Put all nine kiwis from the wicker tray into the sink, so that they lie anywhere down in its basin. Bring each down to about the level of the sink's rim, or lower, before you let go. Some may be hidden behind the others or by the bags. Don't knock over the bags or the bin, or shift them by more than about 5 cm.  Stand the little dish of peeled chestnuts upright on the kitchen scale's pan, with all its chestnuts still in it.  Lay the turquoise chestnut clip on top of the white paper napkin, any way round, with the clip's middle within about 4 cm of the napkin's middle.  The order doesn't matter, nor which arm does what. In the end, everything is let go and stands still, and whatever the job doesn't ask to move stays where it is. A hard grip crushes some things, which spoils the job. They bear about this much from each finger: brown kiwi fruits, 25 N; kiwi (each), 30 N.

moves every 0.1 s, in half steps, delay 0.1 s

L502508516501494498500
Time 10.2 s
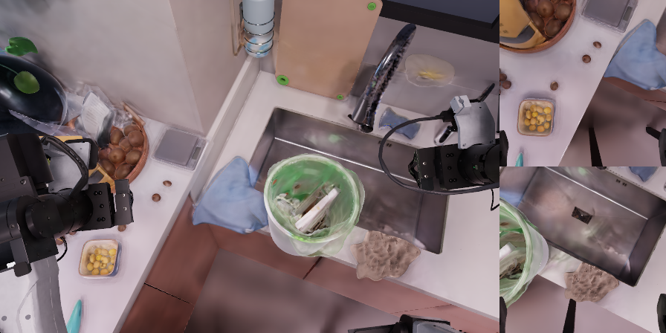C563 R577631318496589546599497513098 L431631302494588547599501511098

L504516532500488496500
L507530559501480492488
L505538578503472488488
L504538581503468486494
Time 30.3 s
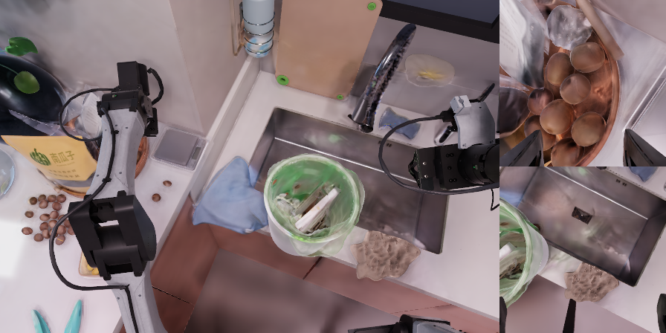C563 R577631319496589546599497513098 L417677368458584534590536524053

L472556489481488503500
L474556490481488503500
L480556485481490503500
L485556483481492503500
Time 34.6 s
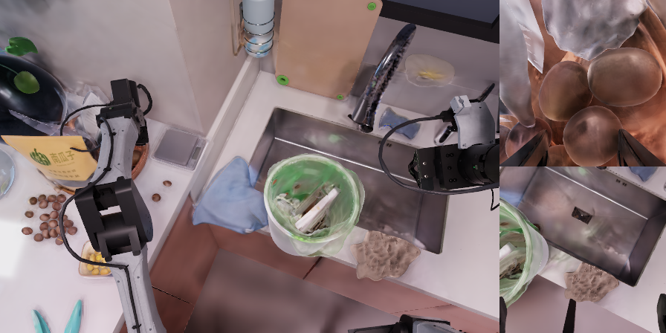C563 R577631319496589546599497513098 L402699373454584527587538530044

L502524494494502498495
L501510496496502499495
L501504496498500499495
L501502496498500499495
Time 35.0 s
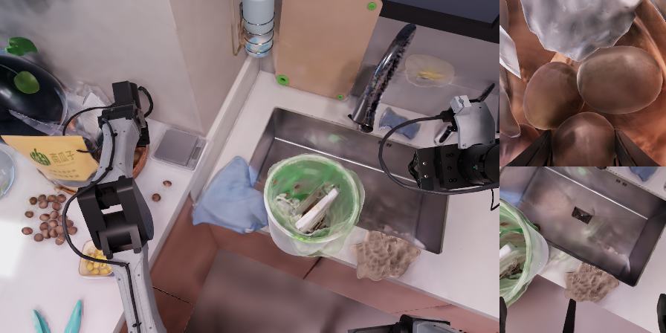C563 R577631319496589546599497513098 L402702373455585526588538528039

L501504496498500499495
L501504496498500499508
L501502496
L501504496
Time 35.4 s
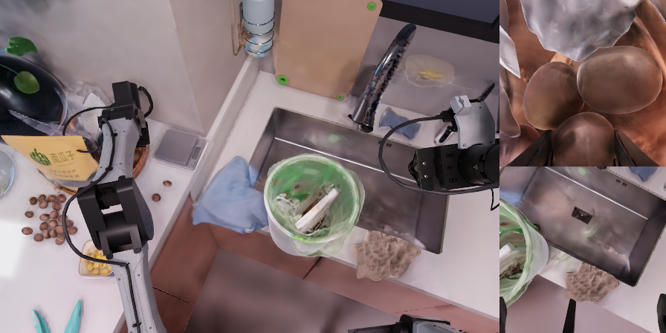C563 R577631319496589546599497513098 L402702373455585526588538528039

L501502496
L501502496
hold
L501502496
hold
L501502498
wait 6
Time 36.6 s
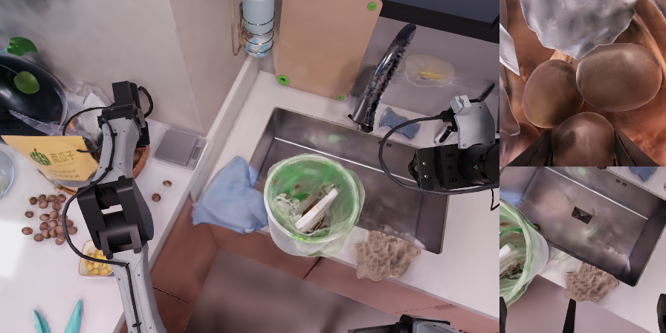C563 R577631319496589546599497513098 L403702373455586526588538528039

hold
hold
L502488501
L506472500
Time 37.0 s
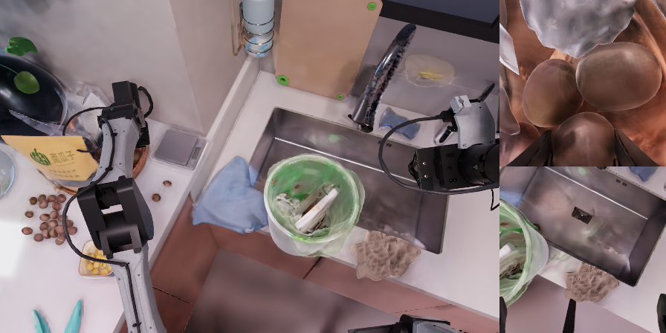C563 R577631319496589546599497513098 L403702373455586525588538528039

L511450500
L512430503
L509404499505498504500
L503390493507498505500
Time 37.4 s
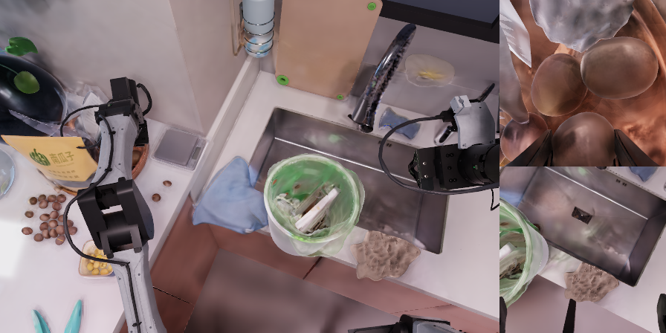C563 R577631319496589546599497513098 L403699372457587523589537527039

L525388476508506501500
L545386462509512499500
L570386461513522494500
L585380481526528495500
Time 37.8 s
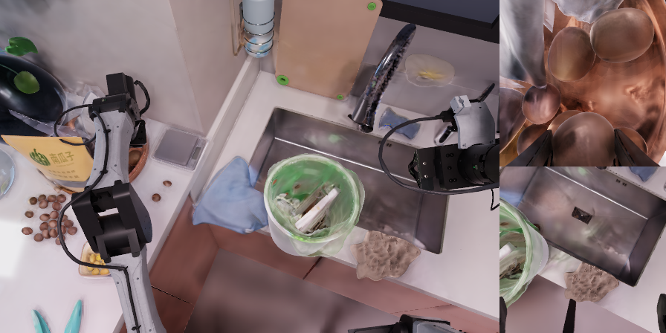C563 R577631319496589546599497513098 L406691365459589519590537523039

L592394492531532493500
L566418507530524495500
L568438514528524494500
L573450517528524494500
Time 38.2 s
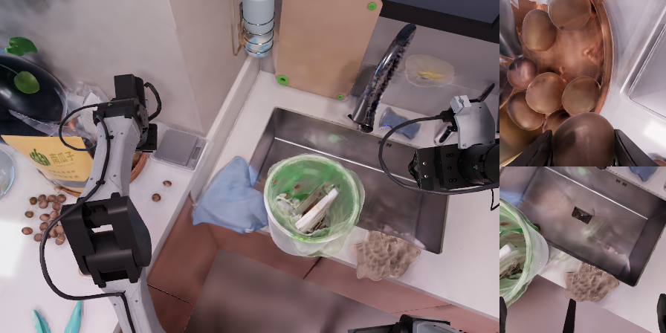C563 R577631319496589546599497513098 L419683359467591526594531511039

L588454505527528492500
L572442514528522494500
L575440522531522493500
L576446524531522493500
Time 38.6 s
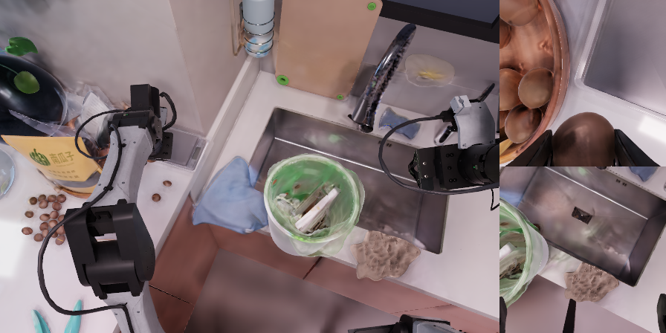C563 R577631319496589546599497513098 L430686356475592530596526501039

L586458515529524492500
L571456518526520493500
L575456522529520492500
L576456524530520490500
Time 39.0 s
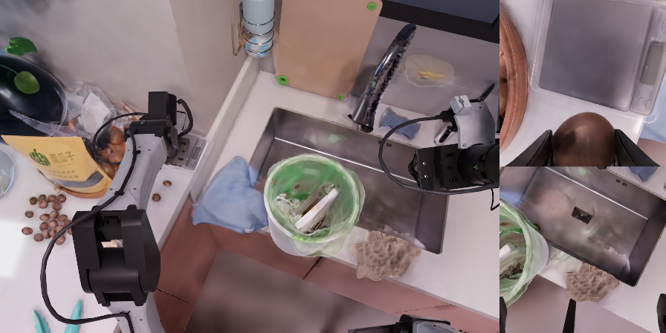C563 R577631319496589546599497513098 L441688355482592534597523491039

L587462520530524490500
L571456522529518492500
L574460525530520490500
L577462529530520489500
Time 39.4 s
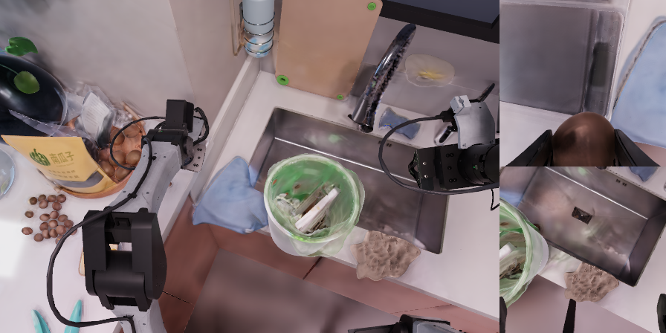C563 R577631319496589546599497513098 L452692354489592537597519483039

L588470529529524488500
L570462528528520490500
L575468533529520488500
L575480533527522487500
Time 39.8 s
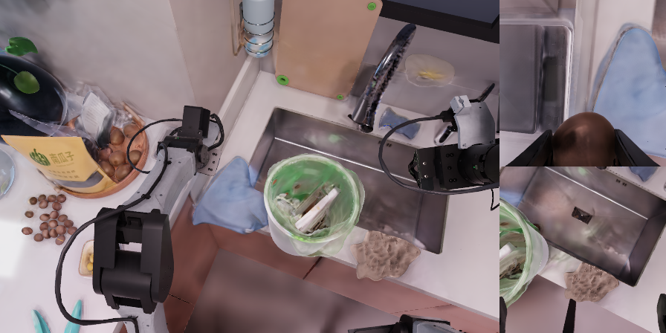C563 R577631319496589546599497513098 L463695355496591541595516474039

L586494533527524487500
L570490530524520488500
L575504534522522487500
L574516536520524487500
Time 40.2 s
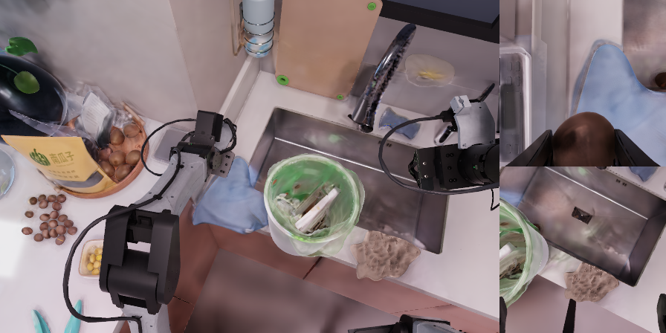C563 R577631319496589546599497513098 L472697356504589546593513466039

L583526540519526486500
L566514533518522488500
L572512536519524486500
L574506547523524486500
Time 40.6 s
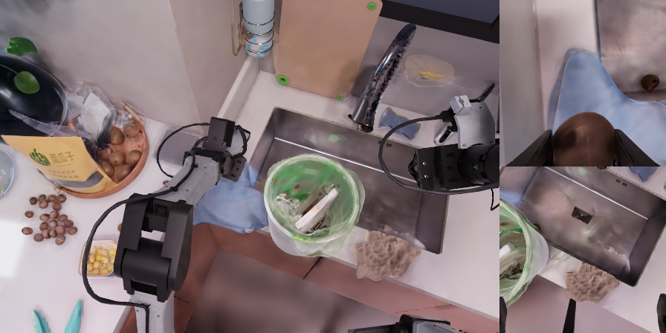C563 R577631319496589546599497513098 L481706358512589544590509457039

L582514554524528484500
L571502548523522486500
L572498553526524484500
L573494560526526483500
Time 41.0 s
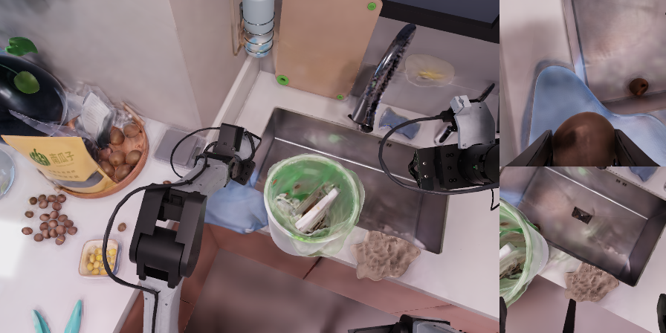C563 R577631319496589546599497513098 L488716360520588543585506448039

L580504569527528481500
L568496556524524484500
L570500550524524484500
L573500553524526484500
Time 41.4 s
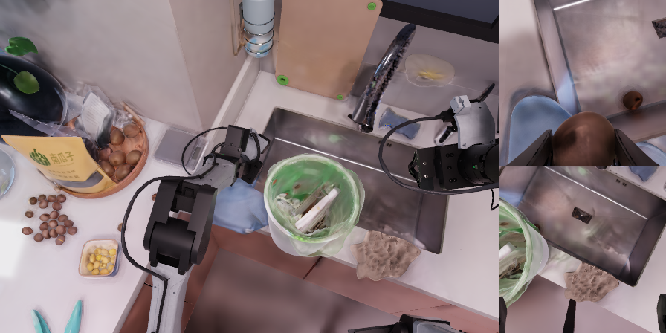C563 R577631319496589546599497513098 L495724365528586543580503440039

L583506566527530481500
L570498552524524484500
L570502546522526483500
L574502547522526483500
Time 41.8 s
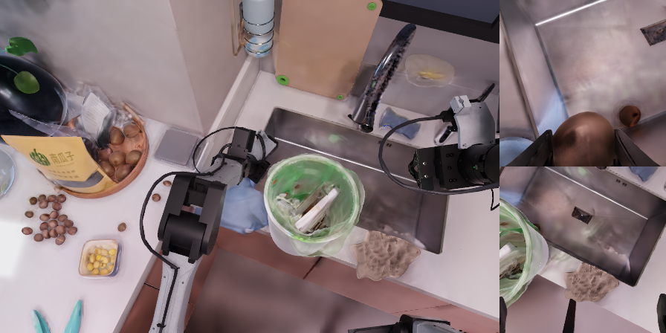C563 R577631319496589546599497513098 L502732369536583542574501433039

L582510559523530481500
L568498545521524485500
L564506534519522486500
L559504530517520485500
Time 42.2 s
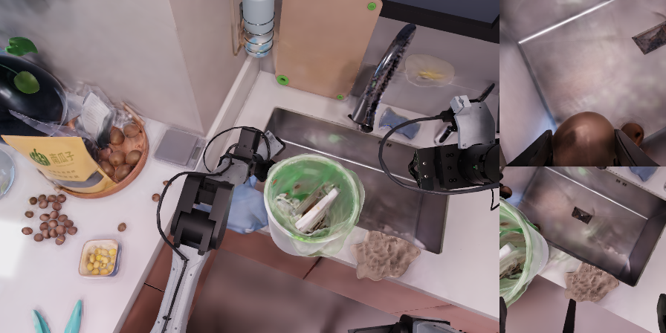C563 R577631319496589546599497513098 L509740374544580540567500426039

L560506537519520486500
L555506529516518487500
L547496521515516489500
L544488520513514490500
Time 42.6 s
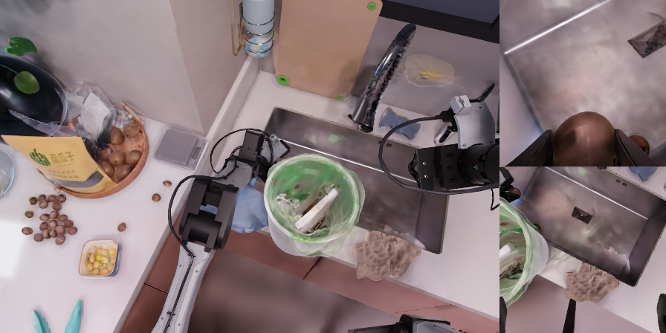C563 R577631319496589546599497513098 L514747377549578539563500422039

L539480520515512491500
L537478521515510491500
L536480519513510490500
L536482519513508490500
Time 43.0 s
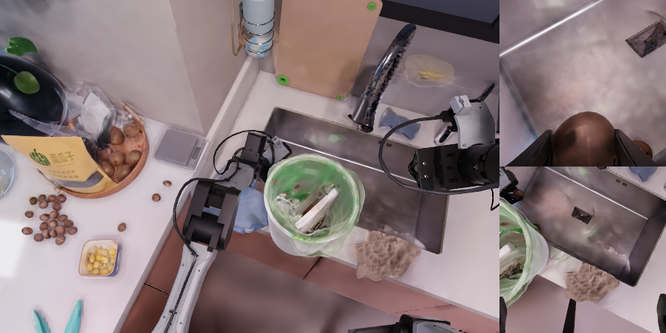C563 R577631319496589546599497513098 L516750377550577538560500420039

L536482517513508490500
L534482516513508490500
L534474518513508490500
L531468519515508491500
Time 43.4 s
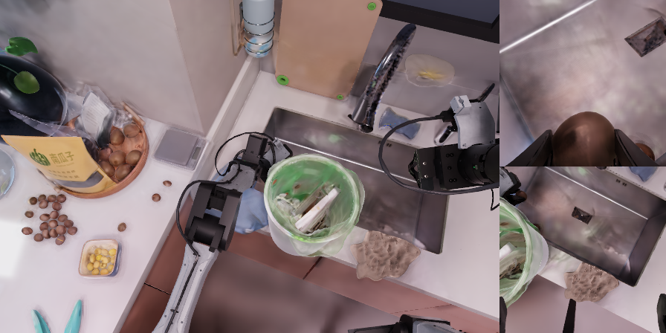C563 R577631319496589546599497513098 L517754377551577538560500420039

L529462518515508491500
L529460518515508491500
L529460518514506493500
L529460518514506493500
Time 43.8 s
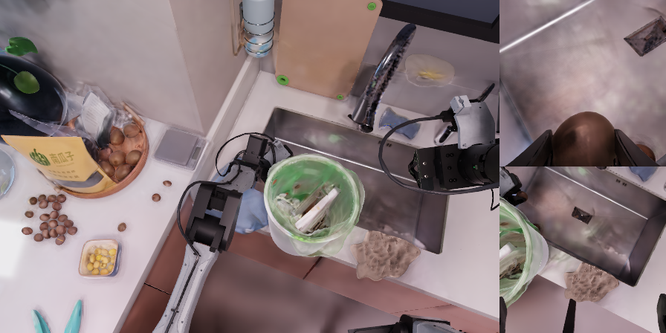C563 R577631319496589546599497513098 L517754377552577537559500419039

L527462519514506493500
L520464519512504492500
L512468518509502495500
L503476514505500498500
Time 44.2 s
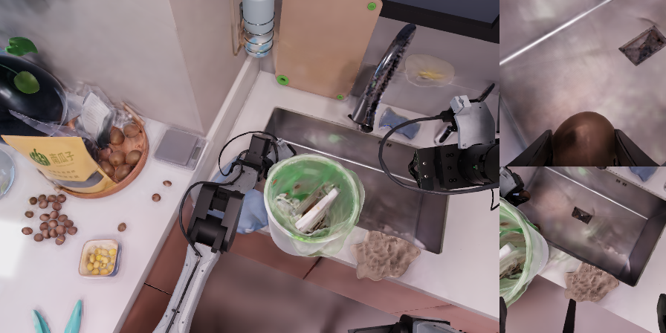C563 R577631319496589546599497513098 L521752378555574539557501418039

L500482511
L497486507
L498488506
L498490506
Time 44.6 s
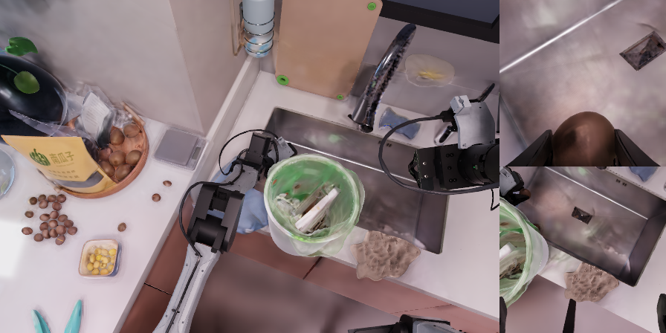C563 R577631319496589546599497513098 L521751379555573540557502418039

L499490504
L499490504
L499492502
L499492502
L499492502
L499494502
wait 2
L499504497
